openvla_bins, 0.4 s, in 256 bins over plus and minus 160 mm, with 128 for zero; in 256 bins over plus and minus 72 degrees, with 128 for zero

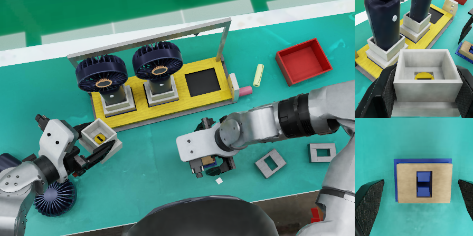R 54 75 709, -34 33 88, -25 -93 25, 77. L -142 30 626, 63 -47 62, 74 59 -32, 49. Camera 731, 0 -25 -97

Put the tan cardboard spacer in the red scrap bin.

127 128 129 128 128 128 241 127 128 128 128 128 128 25
